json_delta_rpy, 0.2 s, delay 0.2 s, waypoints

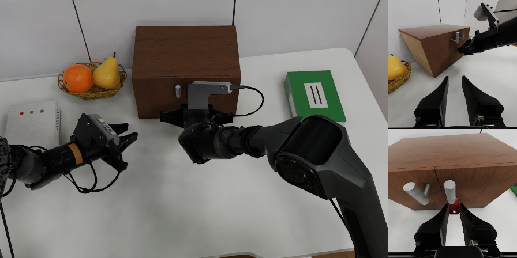R 463 -52 93, 82 -10 -56, -14 -99 -4, 23. L 401 114 106, 51 -79 -33, -84 -55 1, 28. Camera -125 36 869, 56 -8 -83, -14 -99 0

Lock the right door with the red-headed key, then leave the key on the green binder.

{"right": {"position": {"x": 0.6, "y": -4.2, "z": 0.0}, "rotation": {"roll": 22.9, "pitch": -2.9, "yaw": -0.2}, "grip": 0.00}, "left": {"position": {"x": 12.7, "y": -9.2, "z": -2.3}, "rotation": {"roll": 0.5, "pitch": -0.4, "yaw": -0.4}}}
